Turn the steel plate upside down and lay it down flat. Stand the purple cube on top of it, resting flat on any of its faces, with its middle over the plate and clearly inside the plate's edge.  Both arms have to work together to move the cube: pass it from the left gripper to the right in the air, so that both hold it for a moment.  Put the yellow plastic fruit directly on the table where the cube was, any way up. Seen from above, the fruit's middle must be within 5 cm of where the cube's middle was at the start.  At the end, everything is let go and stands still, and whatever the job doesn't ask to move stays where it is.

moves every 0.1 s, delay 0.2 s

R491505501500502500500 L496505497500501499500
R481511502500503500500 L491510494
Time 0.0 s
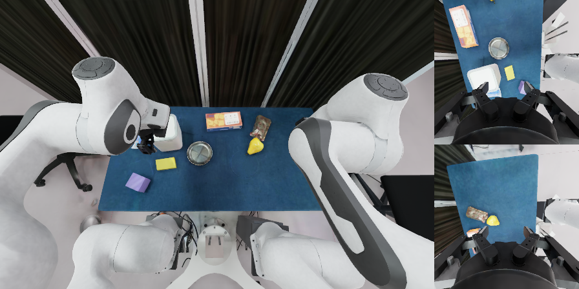C569 R572639299500600503492503400085e562557179 L447639308500600502491502400085e438557188

R471517503500504500493 L487513492500502498500
R469519504500506500493 L487512493
R469518504500506500495 L489511493499502498500
R468518504500506500494 L488514492499502498500
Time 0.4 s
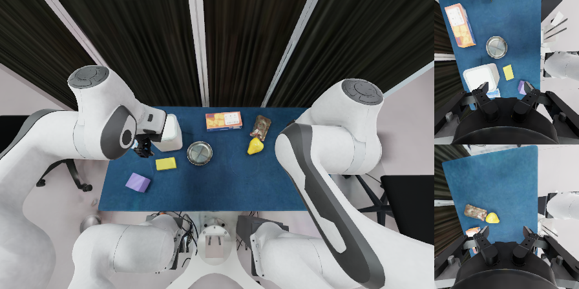C569 R564643299500600503487503401080e562556180 L444643306502600501489501401085e437557187

R468518503499506500494 L486515491500502498500
R469518503499505500495 L484516491500502498500
R480512503500503500500 L490510494
R479512503500504500495 L490510495500502498500
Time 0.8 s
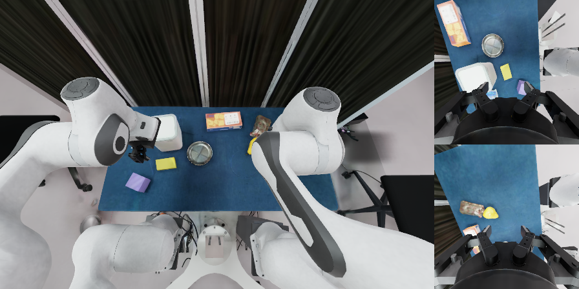C569 R551651300500600502478502402072e561555184 L439649302505600500486500401085e437558185

R475514503500506500495 L488512493500503498500
R466519504500505500500 L483518489499502498500
R477513503500503500500 L488512493
R480511503500504500495 L490510495500502499500
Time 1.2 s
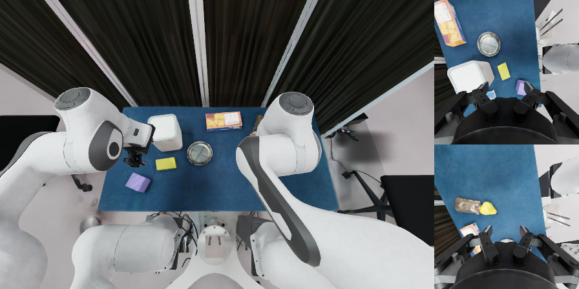C569 R541656301500600502472502404067e560553189 L434654299508600499483500401085e436559184

R475513504500506500495 L488512493500503498500
R465520504499505500500 L483518489500502497500
R477514503499503500500 L489512493
R480510504500504501495 L491510494500502499500
